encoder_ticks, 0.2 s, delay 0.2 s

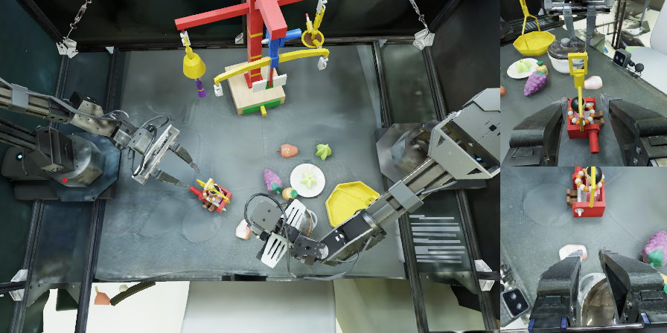R joints 38 20 12 -55 55 104, -175 -17 109, 38 60 -71, 84 -54 0, 17. L joints 15 -9 70 59 -57 -25, -70 140 144, -52 -81 -26, -84 54 0, 36. Camera -257 -3 828, 29 0 -96, -2 -100 0
2476,2273,2184,1423,2674,3229,17,2222,1946,2841,2714,1401,1759,36

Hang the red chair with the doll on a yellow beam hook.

2476,2273,2184,1423,2674,3229,17,2195,1975,2820,2686,1405,1771,36
